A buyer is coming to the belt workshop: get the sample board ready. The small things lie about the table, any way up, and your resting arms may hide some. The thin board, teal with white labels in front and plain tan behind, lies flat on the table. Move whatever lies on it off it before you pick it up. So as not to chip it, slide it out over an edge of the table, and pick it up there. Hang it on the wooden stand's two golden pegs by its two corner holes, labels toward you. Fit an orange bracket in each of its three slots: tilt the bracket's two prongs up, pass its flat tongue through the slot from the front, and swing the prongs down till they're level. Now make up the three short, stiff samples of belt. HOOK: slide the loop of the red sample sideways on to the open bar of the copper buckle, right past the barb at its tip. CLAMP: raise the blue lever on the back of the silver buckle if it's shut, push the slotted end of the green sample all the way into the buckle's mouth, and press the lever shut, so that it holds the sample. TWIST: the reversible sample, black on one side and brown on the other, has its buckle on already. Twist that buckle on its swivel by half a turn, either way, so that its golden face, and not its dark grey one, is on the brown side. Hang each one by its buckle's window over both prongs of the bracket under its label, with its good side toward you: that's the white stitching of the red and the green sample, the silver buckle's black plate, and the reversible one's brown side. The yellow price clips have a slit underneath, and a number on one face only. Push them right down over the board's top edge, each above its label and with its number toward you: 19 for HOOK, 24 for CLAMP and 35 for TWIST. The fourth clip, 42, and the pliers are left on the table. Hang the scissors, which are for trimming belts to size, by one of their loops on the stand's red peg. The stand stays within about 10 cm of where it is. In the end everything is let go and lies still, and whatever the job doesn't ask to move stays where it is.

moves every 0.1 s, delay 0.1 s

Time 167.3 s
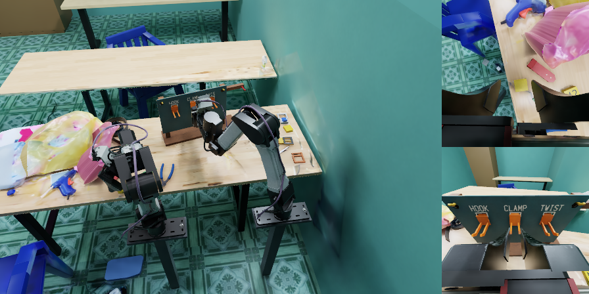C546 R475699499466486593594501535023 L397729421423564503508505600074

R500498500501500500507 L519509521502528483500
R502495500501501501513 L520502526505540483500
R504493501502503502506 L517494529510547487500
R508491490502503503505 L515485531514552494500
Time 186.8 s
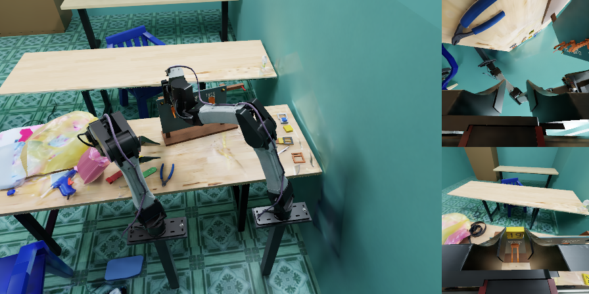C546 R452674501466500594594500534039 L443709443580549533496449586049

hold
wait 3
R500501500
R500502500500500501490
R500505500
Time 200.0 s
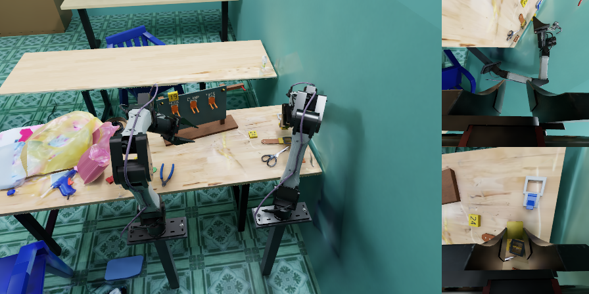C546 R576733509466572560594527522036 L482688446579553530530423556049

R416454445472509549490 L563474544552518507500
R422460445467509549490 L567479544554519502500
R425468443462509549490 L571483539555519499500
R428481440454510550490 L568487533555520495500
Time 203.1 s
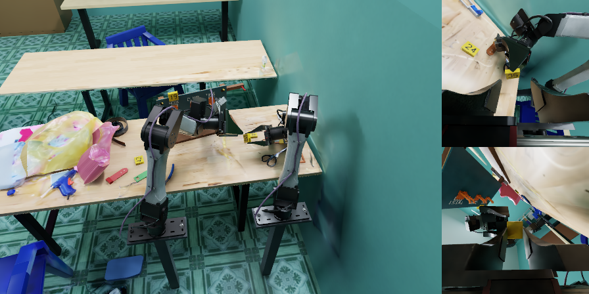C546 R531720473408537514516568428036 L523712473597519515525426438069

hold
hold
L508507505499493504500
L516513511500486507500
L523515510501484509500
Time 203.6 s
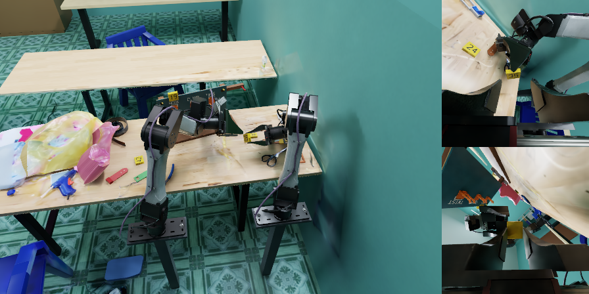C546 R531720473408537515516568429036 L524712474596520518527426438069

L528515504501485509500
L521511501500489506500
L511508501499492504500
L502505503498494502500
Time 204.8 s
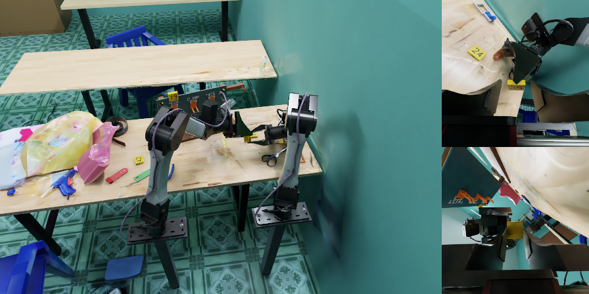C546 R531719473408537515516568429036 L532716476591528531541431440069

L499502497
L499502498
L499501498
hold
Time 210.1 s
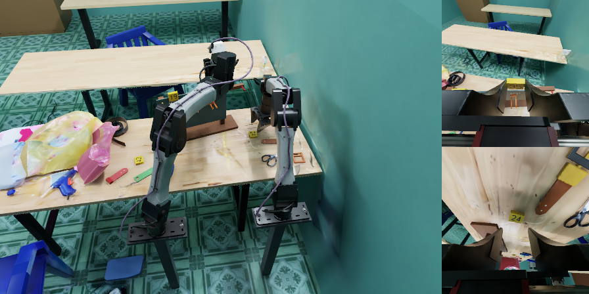C546 R546733504498599511533511406061 L493663515469514594595498531039

R499501502 L497502509504496498490
R499500502 L498514508501497500490
R499500502 L498526506498497501490
R499500502 L497533505496497503490
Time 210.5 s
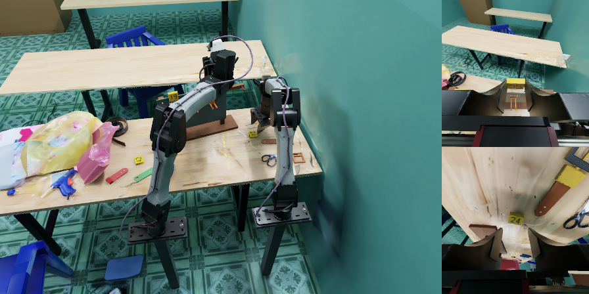C546 R546734504500599510533510406061 L493662515467512594594496533039

R499500502 L497538504495498504490
R499500502 L497529504497498502490
L498520505
L498511505
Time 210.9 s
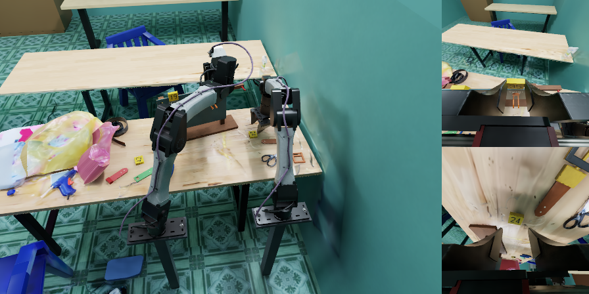C546 R546734504500599510533510406061 L492669515467516593594501534039

R499500502 L499509505
L498509505
L498509505
L498510505
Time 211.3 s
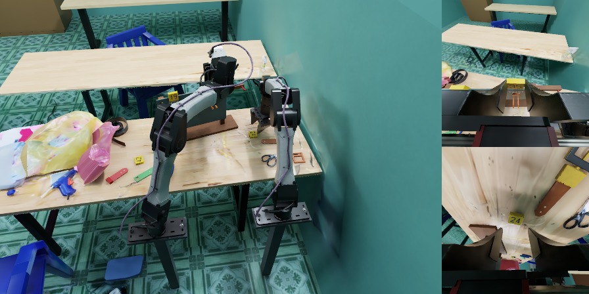C546 R546734504500599510533510406061 L492669515467515593594500534040

L498510504
L499509504
L500508503
L501505501
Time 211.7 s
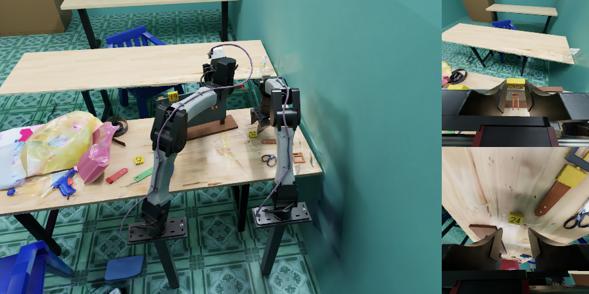C546 R546734504500599510533510406061 L492671516465515593594500535040

hold
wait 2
L502499500501500499490
L504499500503500499490
L504504499
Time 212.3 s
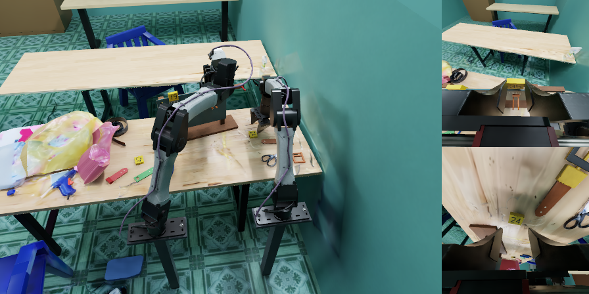C546 R546734504500599510533510406061 L492672516465515592593500536040

L504509498
L504510498501501501490
L504506498
L503501498
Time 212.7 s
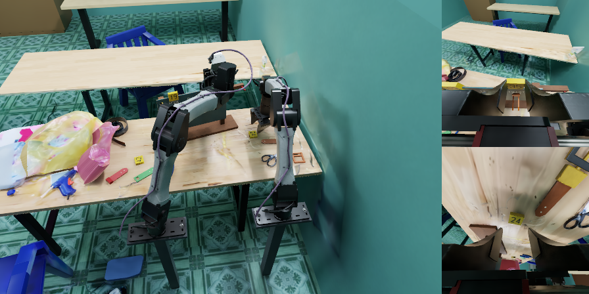C546 R546734504500599510533510406061 L491676516464514592593500536040

L503498498
L503495498
L502494498
L502495498
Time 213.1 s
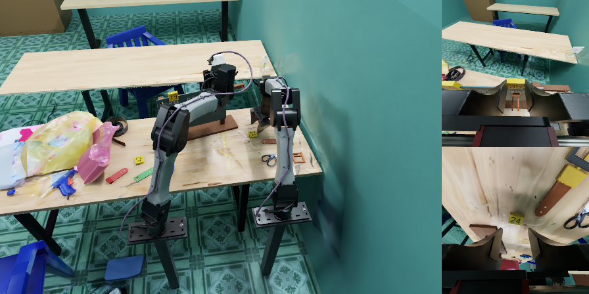C546 R546734504500599510533510406061 L491677516464514592593499536040

L502495498
L502495498
L502496498
L502496498
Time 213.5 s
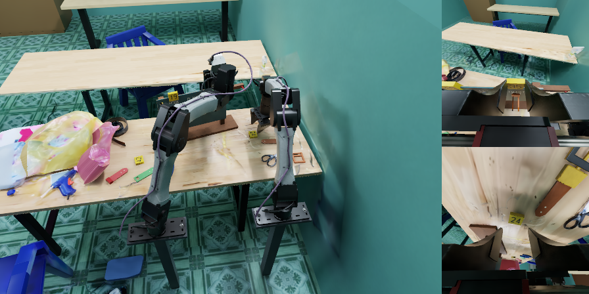C546 R546734505500599510533510406061 L491677516464513592593500536039

L502496498
L503496498
L502496498
L501496499
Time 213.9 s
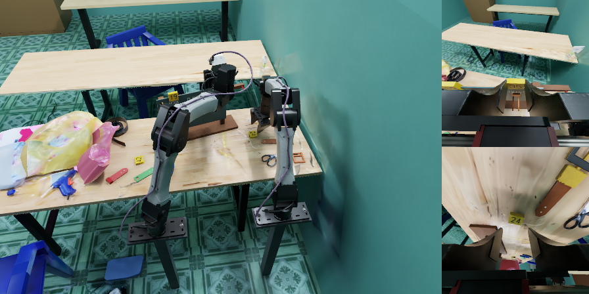C546 R546734505500599510533510406061 L492677516464513592593501536039

L500497499
L500497499
L500497499
L500497499
L500497499
L500497499
L500497499
L500497499
L499497500
L499497500
L500499500
L500501500
L500505500
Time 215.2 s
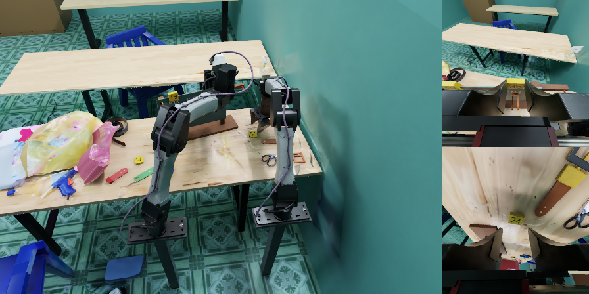C546 R546734505500599510533510406061 L492676516465513593593500536039

L500507500
L500506500
L500502500
hold
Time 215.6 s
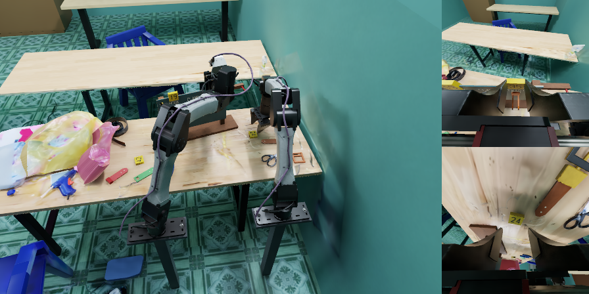C546 R546734505500599510533510406061 L492678516465513593593501536039

hold
hold
hold
L500501501
L501502501
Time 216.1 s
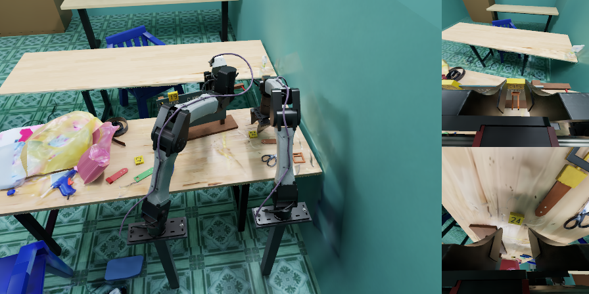C546 R546734505500599510533510406061 L492678516465513593593500536039

L501505500
L501508500
L501510499
L501508499
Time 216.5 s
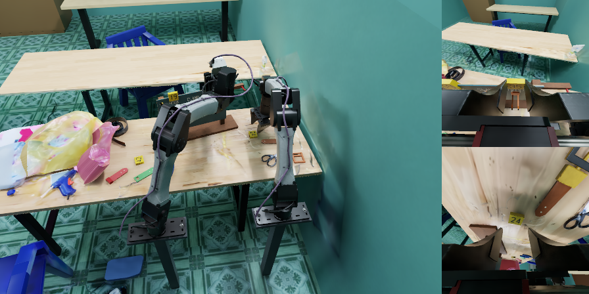C546 R546734505500599510533510406061 L492679516465513593593500536039

L501506500
L501503500
hold
hold
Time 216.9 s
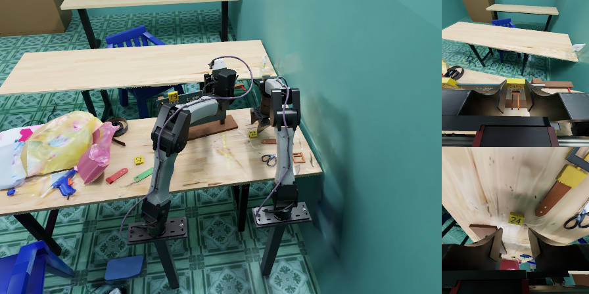C546 R546734505500599510533510406061 L492681516465513593594500535039

hold
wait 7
R501503500499504501500 L500502500499499500514
R502506501498508501500 L500502501499500500507
R503513501496511501500 L500503500498499501515
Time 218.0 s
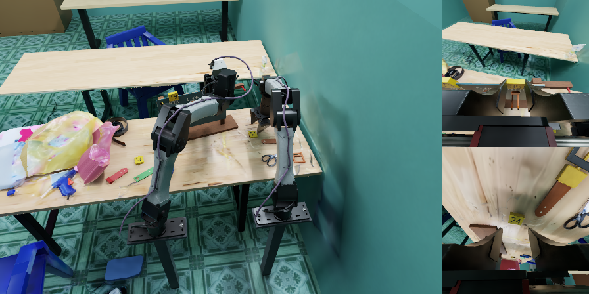C546 R546734505500599510532510406061 L492680515465513593593500536045

R504518501495513501500 L498506500497499501508
R504518501495513501500 L497501496495499503507
R504515501496513501500 L496495492494498504500
R504512501497512501500 L502481485497499502500
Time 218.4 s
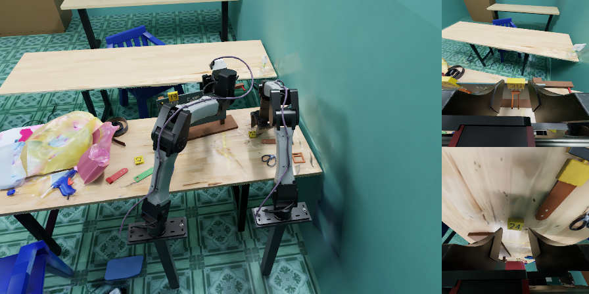C546 R546740504500600505524505403061 L492681515464514592593501536056

R504511501497511500500 L509468479501501499500
R504509500497509500500 L507469483502501498500
R504508500498507500500 L502473489502500497500
R504505500498506500500 L496484496
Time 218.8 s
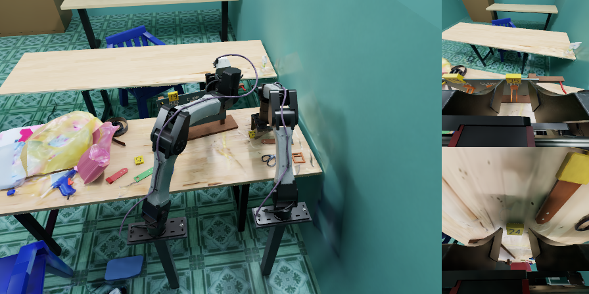C546 R546744504501600501516501401061 L496676510465514593594501535056

R504503500499505500500 L494492499
R504503500499504500500 L495494499
R504502500499504500500 L495493500
R504502500499503500500 L495493500
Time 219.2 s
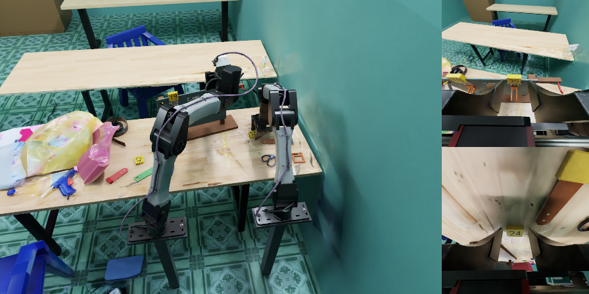C546 R546744504501600501514501401061 L496674510465514593594500535056

R504501500499503500500 L496495500
R504500500 L497496499
R502500500 L498496500
R502500499 L499496500
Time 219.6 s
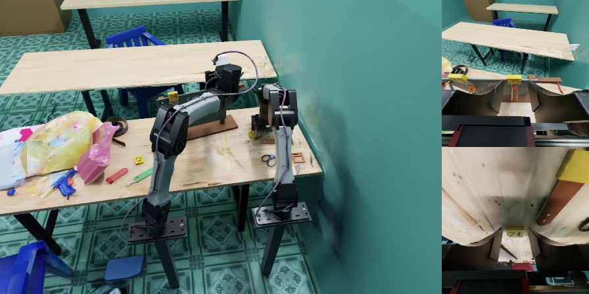C546 R546745504501600500513500401061 L495674510465515592593501536056

R502500499 L500497500
R502500499
R502500499
R502500498
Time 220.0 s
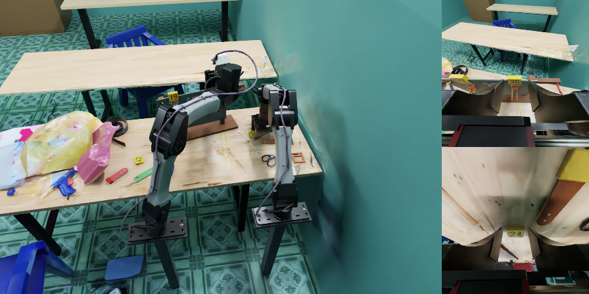C546 R546745504501600501512500401061 L495673509465514592593500536056

R502500498
R501500498
hold
hold
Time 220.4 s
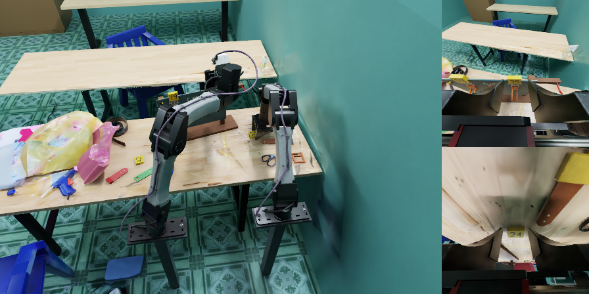C546 R546745504501600501512500401061 L495673509465514592593500536056

hold
R500500498500500500465
R500500498500500500465
R500500498500500500479
R500500498500500500488
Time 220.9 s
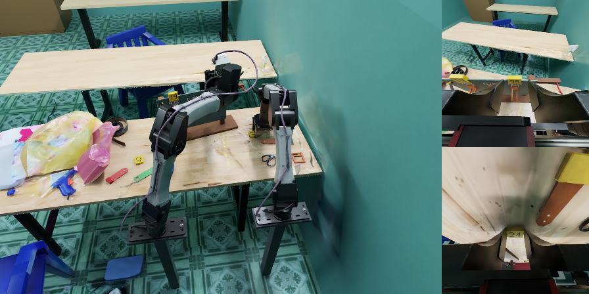C546 R546745504501600501512500401039 L495673509465514592593500536056

R500500498500500500488
R500500498500500500488
hold
hold
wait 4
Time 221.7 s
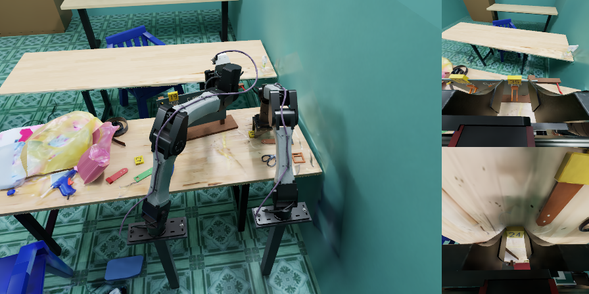C546 R546745504501600501511501401039 L495673509465514592593500536056

hold
hold
R499484495498500500490 L483505495496501506500
R500468492 L466509490491501513500
R500457496500500501490 L448508477487503516500
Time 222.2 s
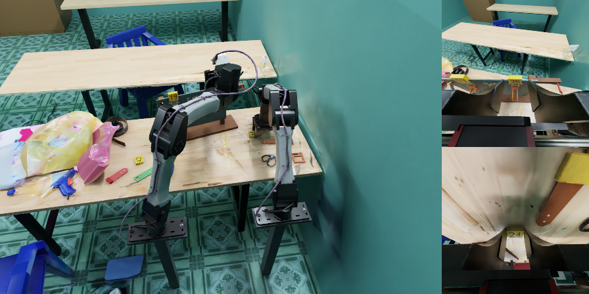C546 R546745503501600500511500401039 L493673509464515592593502536056

R499446506504500501490 L440504468485505516500
R500450514508499500490 L440511457482507516500
R501460513508498500490 L443519451480508517500
R498466498506494499490 L444535450475508519500
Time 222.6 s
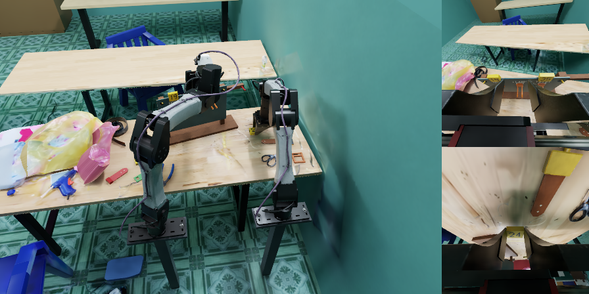C546 R546738503501600499511499401039 L473669497461518590592515537056

R495466487506489499490 L443547451470508521500
R493451480511485497490 L444555456466508522500
R491439480517482496490 L445558459464509523500
R487435485524478493490 L447563462460510523500
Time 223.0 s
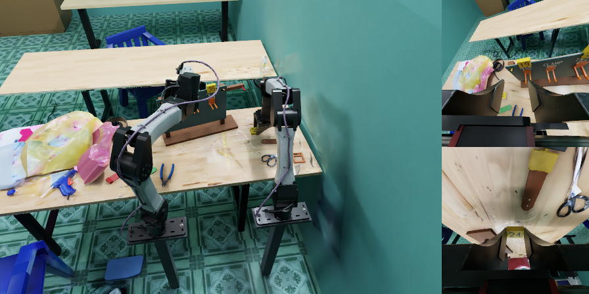C546 R546731496501600499517499401039 L453675482458531585588536531056

R483438490528474491490 L448567462457510523500
R474444502531468488490 L449573460453511520500
R469448514534464485490 L451578455450512517500
R462448529538461483490 L456573447449513511500
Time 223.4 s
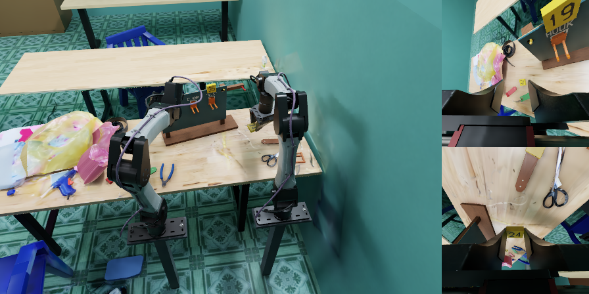C546 R541715487504598519541516410039 L434690471452551571580559511056

R458447537541459481490 L462567441450514506500
R453440545544458480490 L469563440451514500500
R448435548547458478490 L474562440452513496500
R441423544550461478490 L479556448455512494500
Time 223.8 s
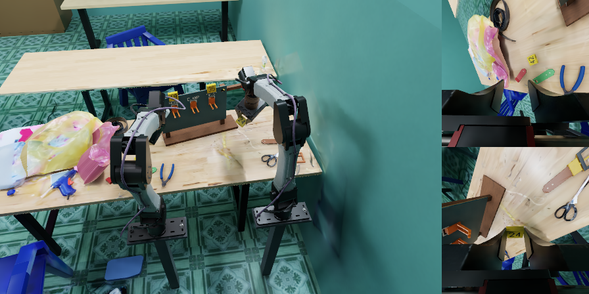C546 R526706490503587549577530443039 L419705457452573549576562482056

R436413537552464479490 L482553455457512492500
R435400525554470482490 L485552465459511490500
R436391515554474486490 L485546474462509489500
R441388507553479490490 L487540490466508488500
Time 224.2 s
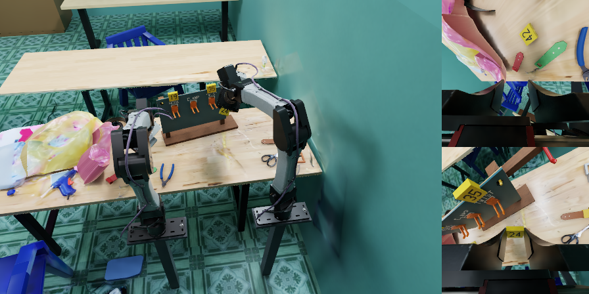C546 R506692493490564576596526491039 L410717446458588523578548460056

R445387503552482494490 L488537499469508488500
R444397506550484497490 L488540503471506488500
R441405509549484499490 L487544501472503488500
R450432531543488500490 L492538498476502490500
